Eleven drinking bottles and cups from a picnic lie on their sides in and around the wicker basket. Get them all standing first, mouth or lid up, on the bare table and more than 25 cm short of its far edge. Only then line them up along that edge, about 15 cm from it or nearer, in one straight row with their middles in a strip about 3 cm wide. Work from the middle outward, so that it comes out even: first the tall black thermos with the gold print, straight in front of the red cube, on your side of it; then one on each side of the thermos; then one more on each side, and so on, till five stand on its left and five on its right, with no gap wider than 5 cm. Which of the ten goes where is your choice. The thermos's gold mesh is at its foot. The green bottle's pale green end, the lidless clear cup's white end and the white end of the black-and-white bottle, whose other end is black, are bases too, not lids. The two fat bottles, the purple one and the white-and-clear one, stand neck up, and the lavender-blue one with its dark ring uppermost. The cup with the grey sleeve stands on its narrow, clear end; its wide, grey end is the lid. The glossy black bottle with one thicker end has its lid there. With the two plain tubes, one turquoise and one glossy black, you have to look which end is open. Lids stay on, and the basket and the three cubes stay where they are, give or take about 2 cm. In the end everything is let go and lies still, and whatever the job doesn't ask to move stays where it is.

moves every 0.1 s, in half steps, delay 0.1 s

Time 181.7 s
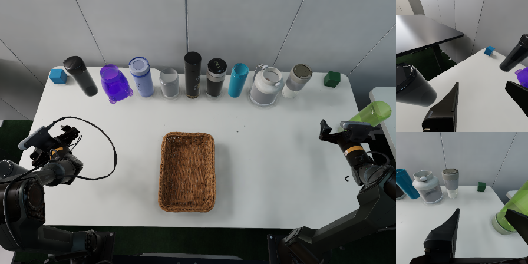C564 R633694351508538592600501491097 L377694337438549561568494573097

R556506439503510499500 L483510405496468500500
R561506451503508499500 L480510408496468500500
R566508459 L475510408494468499500
R568510476500502500500 L470510414493470501500
R563510486 L469508427492474503500
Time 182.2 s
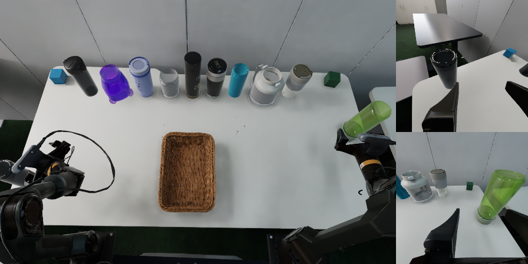C564 R646693341515535593599499484097 L373695319426550545549494587097

R552510491 L470508439492478503500
R532512492 L479506458494486504500
R525512494 L482506466495490502500
R523512497500498504500 L481504470495492502500
R525512498 L481506470495492502500
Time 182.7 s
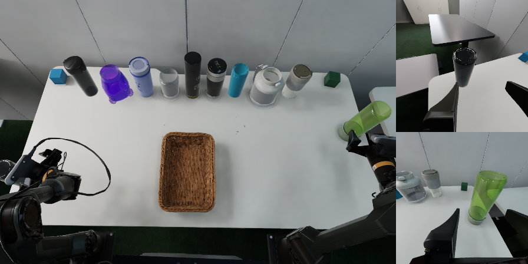C564 R654692341515534593599499484097 L368695310421550534538496592097

R524512495 L485506474493492501500
R520514496 L488508477493494501500
R518514495 L489506480493496501500
R518514495 L487506479495494502500
R520512496499500502500 L489506480495494502500
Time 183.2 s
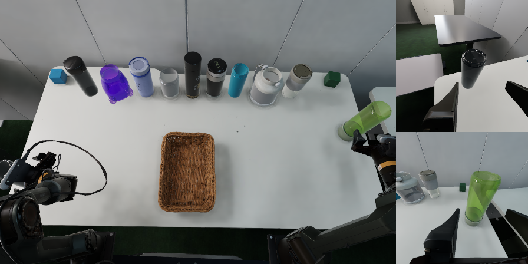C564 R658692341515533593599499485097 L365695306419550529533498594097

R515512496 L492506483495496502500
R509514495 L497506488
R504514495 L499508488
R502514495 L500508491
R502514495 L500508491
R502514495 L500508491
